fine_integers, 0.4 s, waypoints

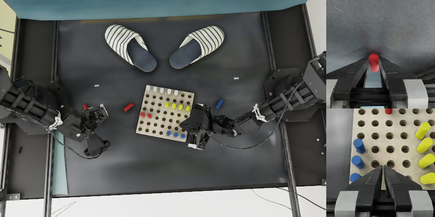R -97 -49 38, 18 72 -67, 97 -24 0, 0. L -28 303 12, 47 19 -86, -38 93 0, 11. Camera -219 23 875, 22 -1 -98, -5 -100 0
-9722,-4900,3821,-19630,-15330,-8756,0,-2820,30292,1210,-5042,25646,1390,1148

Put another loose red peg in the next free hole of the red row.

-9725,-4903,3777,-19627,-15332,-8759,1,-2987,28790,7837,-7131,27178,-1022,0
